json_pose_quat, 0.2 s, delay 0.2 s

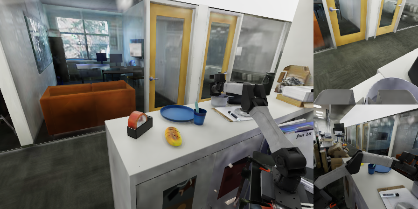R 426 -567 72, 42 -84 -35, -88 -47 6, 6. Camera 197 624 434, 49 -79 -37, -85 -53 2
{"arm": {"position": [0.426, -0.567, 0.072], "rotation": [0.316, 0.713, -0.408, 0.474], "gripper": 0.006}}

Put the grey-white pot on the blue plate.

{"arm": {"position": [0.426, -0.559, 0.106], "rotation": [0.319, 0.703, -0.403, 0.491], "gripper": 0.000}}
